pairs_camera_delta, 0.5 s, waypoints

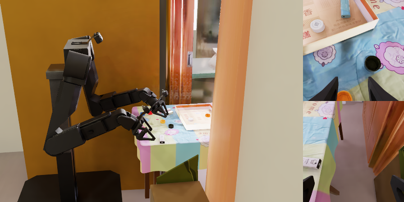R -1 154 1589, 82 49 30, 14 34 -93, 99. L 82 78 1922, 71 71 2, -28 31 -91, 39. Camera 791, 0 -94 -34

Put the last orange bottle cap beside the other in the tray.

R: position x=+0 y=+0 z=+0 | L: position x=-35 y=-3 z=+25 rotation rx=+0.7 ry=-3.8 rz=-2.5 grip=+1
